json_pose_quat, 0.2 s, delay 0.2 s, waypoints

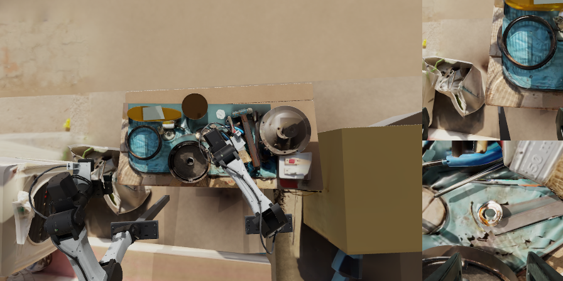R 334 -100 103, 7 3 -100, -78 -62 -7, 50. L 272 343 305, 44 1 -90, -1 -100 -1, 98. Camera 330 -58 1259, 5 0 -100, -5 -100 0
{"right": {"position": [0.334, -0.100, 0.103], "rotation": [0.027, -0.899, 0.436, -0.024], "gripper": 0.050}, "left": {"position": [0.272, 0.343, 0.305], "rotation": [0.005, -0.974, 0.007, -0.227], "gripper": 0.098}}

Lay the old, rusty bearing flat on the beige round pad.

{"right": {"position": [0.334, -0.089, 0.090], "rotation": [0.023, -0.889, 0.457, -0.012], "gripper": 0.049}}
